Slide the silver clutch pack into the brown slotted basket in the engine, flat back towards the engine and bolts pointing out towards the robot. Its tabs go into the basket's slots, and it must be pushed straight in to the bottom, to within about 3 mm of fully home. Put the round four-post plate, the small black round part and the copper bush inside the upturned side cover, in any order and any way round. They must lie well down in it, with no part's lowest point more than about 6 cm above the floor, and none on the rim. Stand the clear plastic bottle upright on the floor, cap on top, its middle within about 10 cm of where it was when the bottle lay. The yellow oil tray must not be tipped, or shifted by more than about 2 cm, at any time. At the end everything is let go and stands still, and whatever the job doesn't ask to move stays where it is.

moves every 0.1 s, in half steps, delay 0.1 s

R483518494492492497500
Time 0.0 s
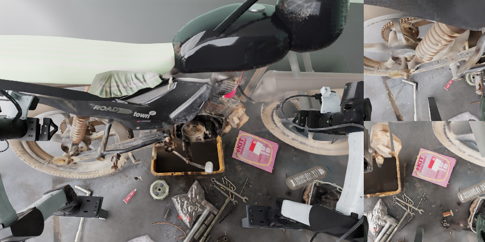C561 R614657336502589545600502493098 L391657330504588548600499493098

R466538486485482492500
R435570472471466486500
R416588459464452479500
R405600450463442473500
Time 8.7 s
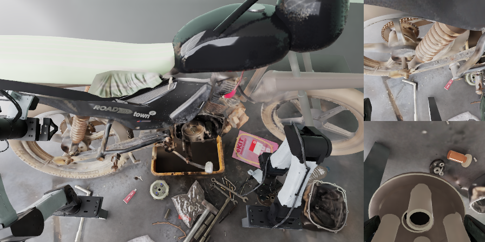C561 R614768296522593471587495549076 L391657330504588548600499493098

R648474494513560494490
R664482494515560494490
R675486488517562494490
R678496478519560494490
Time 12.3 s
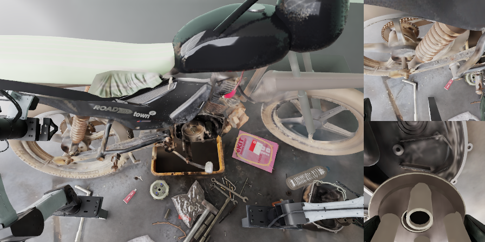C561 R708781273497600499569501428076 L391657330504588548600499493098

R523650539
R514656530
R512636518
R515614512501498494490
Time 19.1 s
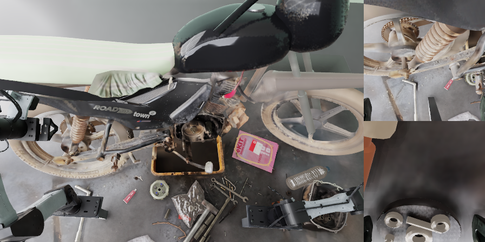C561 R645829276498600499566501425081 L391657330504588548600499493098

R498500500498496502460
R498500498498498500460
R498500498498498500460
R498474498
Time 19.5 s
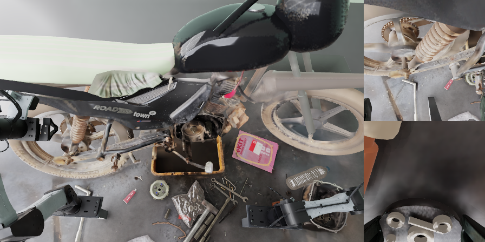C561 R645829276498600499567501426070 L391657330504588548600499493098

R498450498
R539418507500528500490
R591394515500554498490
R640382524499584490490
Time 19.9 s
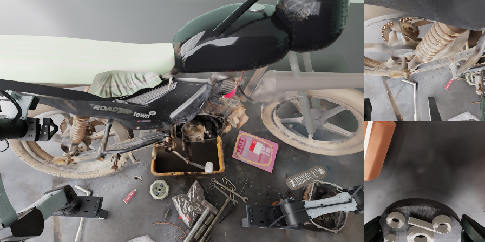C561 R643822275492600498564504423070 L391657330504588548600499493098

R660380528500602486490
R652392527499612490490
R652406529499618492490
R663428535497622490490
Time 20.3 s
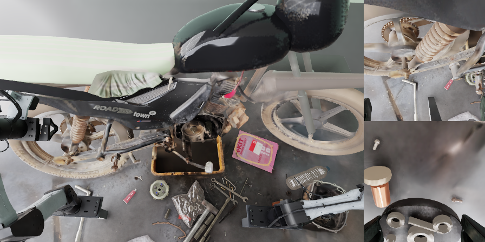C561 R661805278489599498526501403070 L391657330504588548600499493098

R672442540498622488490
R671470548496622487490
R665492553495622489490
R642526556497622492490
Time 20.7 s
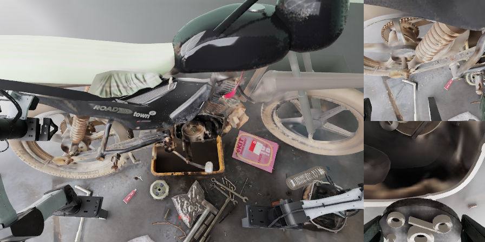C561 R687798284491600499471497404070 L391657330504588548600499493098

R614548553497622494490
R595566548497616494490
R589574547497608490490
R562574534497582490490
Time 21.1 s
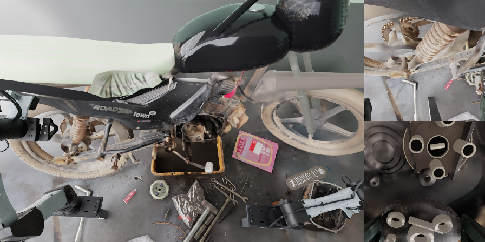C561 R705807292493600500426495433070 L391657330504588548600499493098

R538574521499558492490
R517558506499536496490
R514544502499522496490
R516516502499514496490
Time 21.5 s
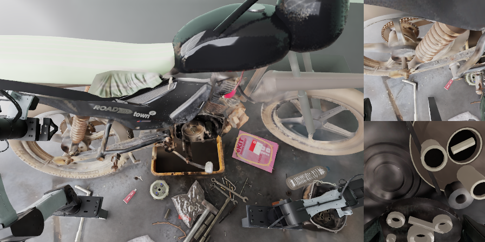C561 R709821295495600501411496454070 L391657330504588548600499493098

R522498503499510494490
R524488503501508492490
R524488503501506494490
R518488502499506496490
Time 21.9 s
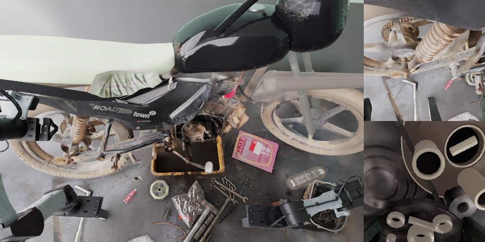C561 R709823295495600501410495456070 L391657330504588548600499493098

R522488503499506494490
R514492500499506496490
R510494499
R510494499
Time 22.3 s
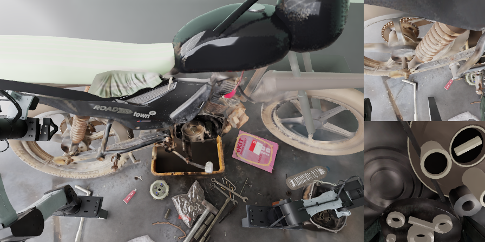C561 R710822296496600501409497458070 L391657330504588548600499493098

R510494499
R508494499
R504496499
hold
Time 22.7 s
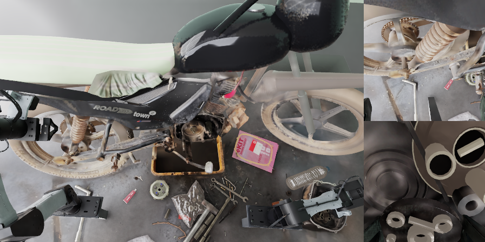C561 R711822296497600500409497459070 L391657330504588548600499493098

hold
hold
R500498502500498500518
R500498502502498500518
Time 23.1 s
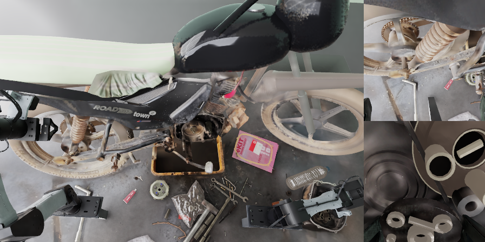C561 R711822295497600500409497459071 L391657330504588548600499493098

R500498502502500500515
hold
hold
hold
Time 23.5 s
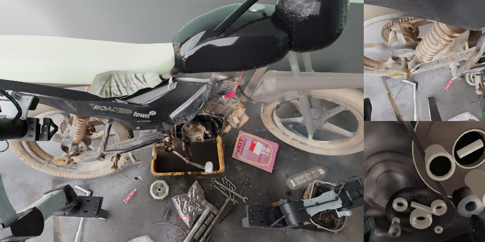C561 R711822295497600500409497459087 L391657330504588548600499493098

R502480502
R504464502
R514446504
R525434507
R518432502502494496500
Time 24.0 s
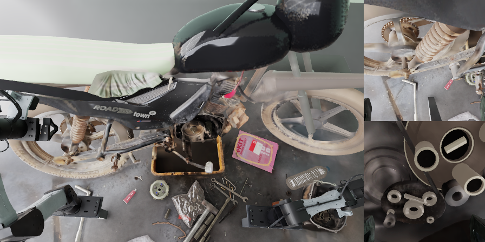C561 R710817295495600499409495459087 L391657330504588548600499493098

R503434494504490500500
R457446472507474511500
R421458452510458519500
R396460447514444520495
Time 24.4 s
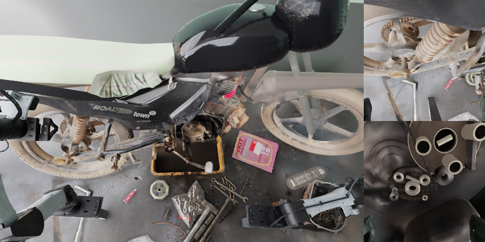C561 R706807294491600500412492453087 L391657330504588548600499493098

R390460446518436516495
R395452467518428504486
R405446486517422494488
R397460501514412488483
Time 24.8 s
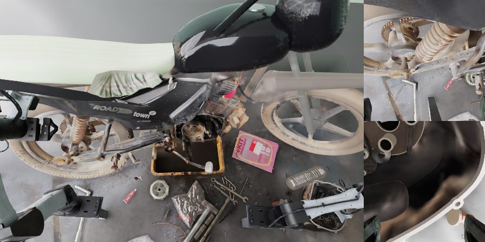C561 R687800286484599502431490429074 L391657330504588548600499493098

R386478512510406487488
R364508523503398490483
R351528528499394494488
R358540523497396494494
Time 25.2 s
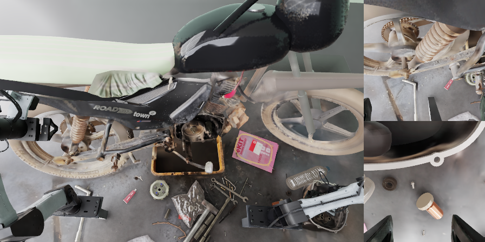C561 R669797289493600502469500405051 L391657330504588548600499493098

R365546517495402493500
R395560501494428499500
R413572485491452509500
R450552478493476507500
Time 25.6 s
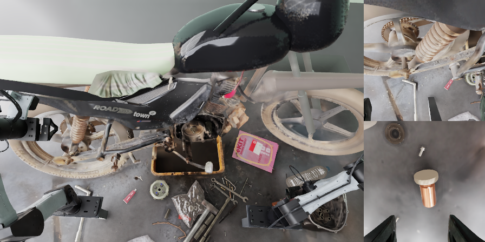C561 R653803294499600501515502401048 L391657330504588548600499493098

R478530485496486503500
R493516495498492500500
R493514495
R493514495
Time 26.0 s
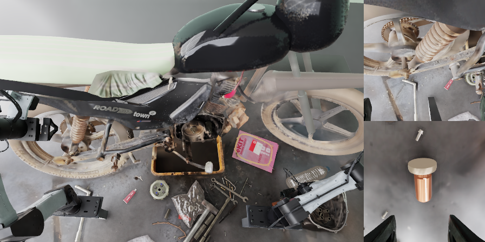C561 R649806293498600500521500402048 L391657330504588548600499493098

R491514495
R491514495
R494508497
R498504498
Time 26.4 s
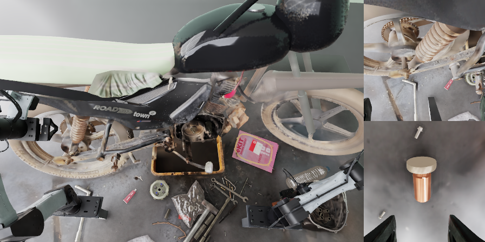C561 R648807292497600499522500403048 L391657330504588548600499493098

hold
hold
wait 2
R502530502
R502560502500498500500
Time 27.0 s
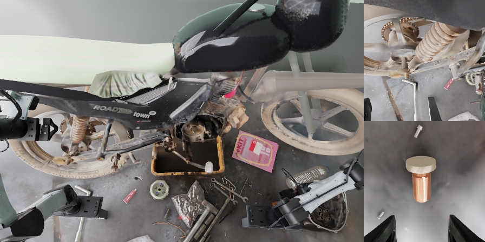C561 R648808292497600499523500403048 L391657330504588548600499493098

R498584500
R494588499
R498574500
R500558502
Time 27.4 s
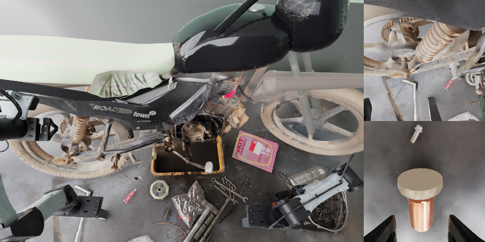C561 R648822292497600499523500403048 L391657330504588548600499493098

R502530502
R502512502
hold
hold
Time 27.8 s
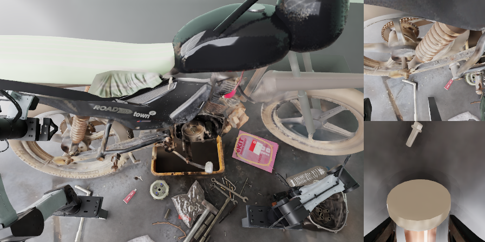C561 R648828292497600499523500403048 L391657330504588548600499493098

hold
hold
R500500500500500500460
R500498500500500500460
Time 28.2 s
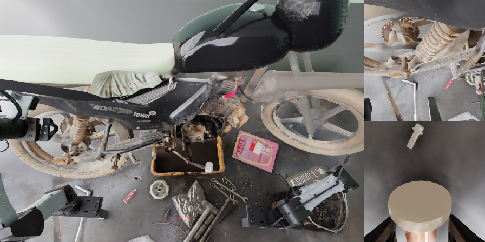C561 R648828292497600499524500403037 L391657330504588548600499493098

R500500500500500500474
R500500500500500500476
R500500500500500500476
R500500500500500500476
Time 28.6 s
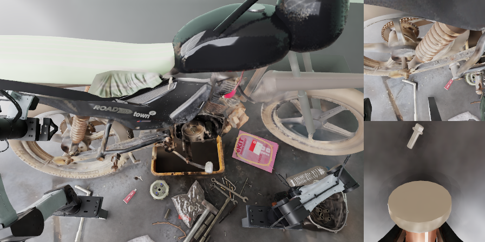C561 R648828292497600499524500403025 L391657330504588548600499493098

R500478500
R500454500
R532418504
R569388513505500495490
R613368514507498489490
R632360506512498487490
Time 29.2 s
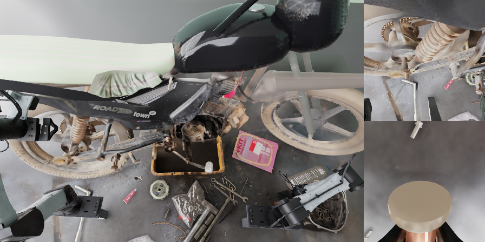C561 R650817292495600498525499403025 L391657330504588548600499493098

R642376496513498490490
R644394492515496490490
R664436496518494486490
R683460503520492482490
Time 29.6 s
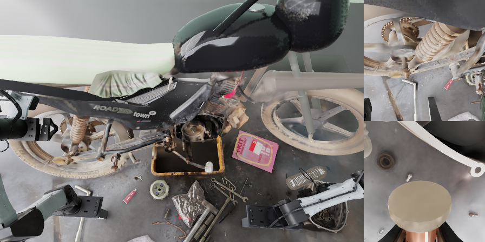C561 R671800291499600501524502403025 L391657330504588548600499493098

R689492504521490480490
R671524499520490484490
R638556493519490490490
R626568492519490490490
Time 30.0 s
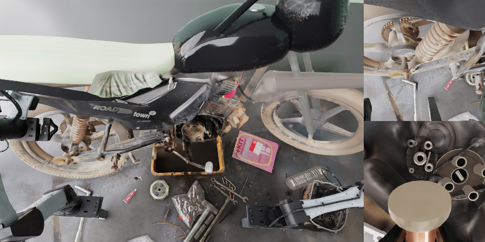C561 R704800291511599509528506404025 L391657330504588548600499493098

R610570494520492488490
R594568494518492486490
R555560497513494492490
R525556497510496497490
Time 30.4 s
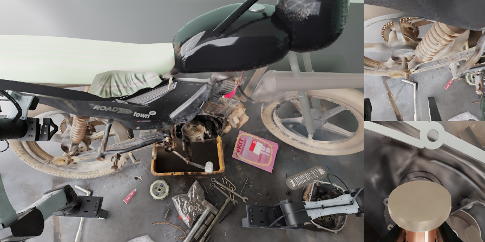C561 R721813290517597516532510406025 L391657330504588548600499493098

R508546497510498501490
R506540497508500499490
R509518495508502499490
R511502495508502499490
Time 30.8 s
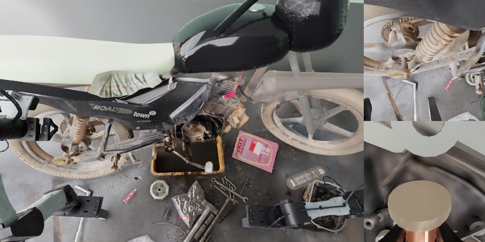C561 R721823290517597517534511407025 L391657330504588548600499493098

R508496497508502501490
R506496497508502501490
R506494497506502501490
R504494497506502501490
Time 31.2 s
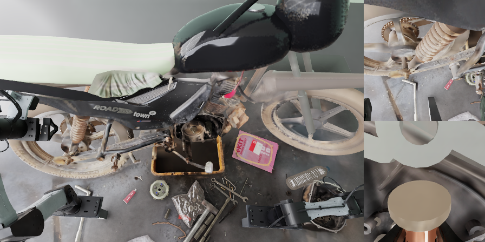C561 R722823290517597518534511407025 L391657330504588548600499493098

R505496495
R504496497
R504496499
hold
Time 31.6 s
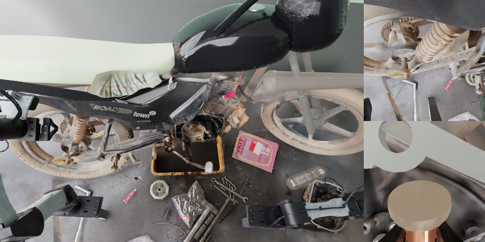C561 R722823290517597520533513407025 L391657330504588548600499493098

hold
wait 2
R500500500500500500516
R500500500500500500516
R500500500500500500514
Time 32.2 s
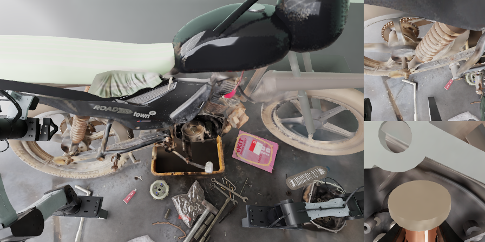C561 R722823290517596520533514407033 L391657330504588548600499493098

hold
hold
hold
R500480500
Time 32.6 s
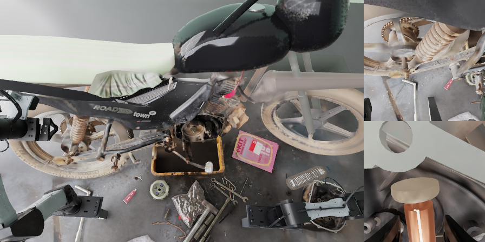C561 R722823290517596520533514407040 L391657330504588548600499493098

R500462500
R500430500
R518394504
R497370528494500497500
R471360551488502499500
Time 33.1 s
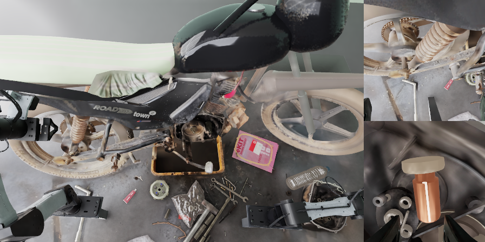C561 R718816289512597520533515407040 L391657330504588548600499493098

R437372571480504501508
R412390588476504501508
R394424590470506498521
R387448583465510494518
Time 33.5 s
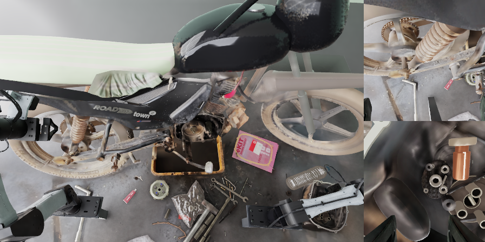C561 R706798301508599512535509407052 L391657330504588548600499493098

R383476578462510485526
R384494576460510479518
R393504569463510473522
R403506562468512468515
